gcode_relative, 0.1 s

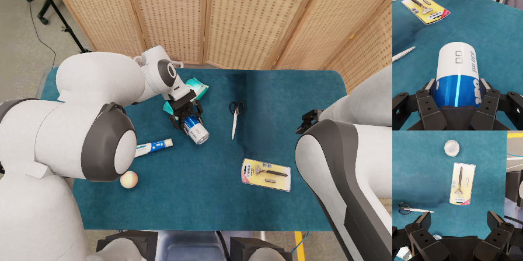R 341 -259 326, 2 0 -100, -100 1 -2, 85. L 492 33 57, -53 -47 -71, -66 75 0, 62. Camera 166 14 863, 36 1 -93, 6 -100 1

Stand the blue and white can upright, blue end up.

T2 G91 G1 X-0.3 Y0.7 Z1.7 A1.4 B-1.6 C0.3 S22.2
